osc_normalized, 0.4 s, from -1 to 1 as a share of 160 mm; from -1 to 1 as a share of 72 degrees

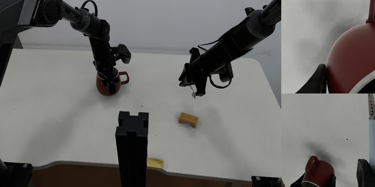R 348 -119 165, 33 41 -85, -91 -9 -40, 12. L 435 138 73, 5 -5 -100, -90 -44 -2, 91. Camera -214 -17 653, 72 4 -70, 6 -100 0

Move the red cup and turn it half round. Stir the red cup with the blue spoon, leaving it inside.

[0.121, 0.041, 0.189, 0.187, 0.149, -0.092, 1.00, -0.007, -0.100, -0.050, 0.001, 0.014, -0.321, -0.01]
